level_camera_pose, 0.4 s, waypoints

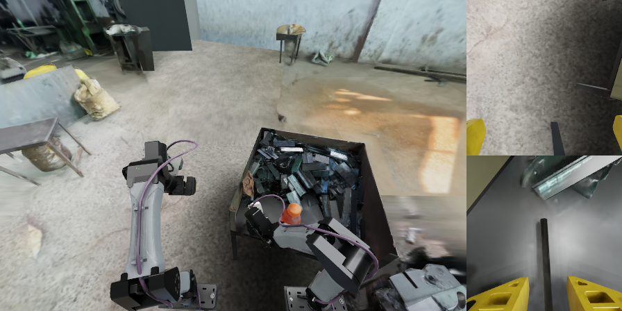R 79 832 386, -15 77 62, 97 0 24, 27. L -219 551 386, 1 90 44, 100 0 -2, 94. Camera 845, -2 71 71, 100 2 0
R520708347485577562597500524027 L445638347501590544600500498094

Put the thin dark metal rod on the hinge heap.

R520709346485578561597499525023
